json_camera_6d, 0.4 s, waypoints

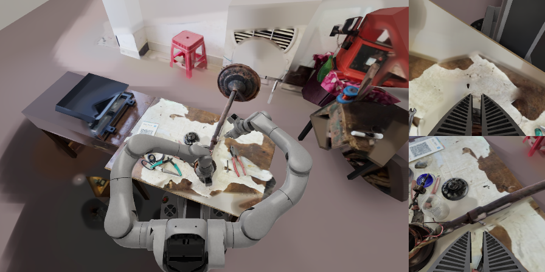R 143 -7 1366, -35 20 91, 71 -58 40, 21. L 9 283 1331, 3 56 83, -97 20 -10, 15. Camera 1335, 2 -55 -84
{"right": {"position": [0.143, -0.007, 1.366], "rotation": [-0.612, -0.788, -0.061, 0.709, -0.581, 0.399], "gripper": 0.021}, "left": {"position": [0.009, 0.283, 1.331], "rotation": [0.223, 0.806, -0.548, -0.974, 0.199, -0.104], "gripper": 0.015}}

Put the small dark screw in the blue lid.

{"right": {"position": [0.143, -0.007, 1.366], "rotation": [-0.612, -0.788, -0.062, 0.709, -0.582, 0.398], "gripper": 0.022}, "left": {"position": [0.034, 0.304, 1.356], "rotation": [0.094, 0.816, -0.571, -0.996, 0.071, -0.063], "gripper": 0.021}}
